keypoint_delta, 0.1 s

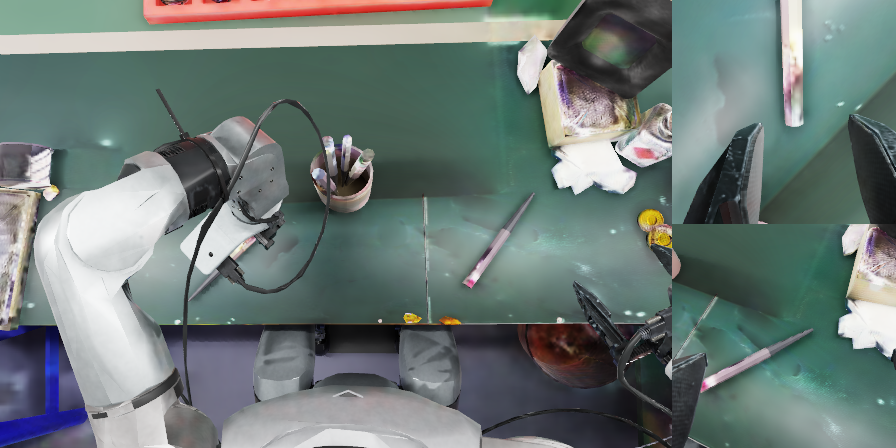R 267 510 10, -33 59 74, 91 0 41, 82. L -138 644 73, -22 97 -12, -69 -7 72, 36. Camera 701, -4 99 11, 100 4 0

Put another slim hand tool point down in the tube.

R500500500 L499500499496499500503499495
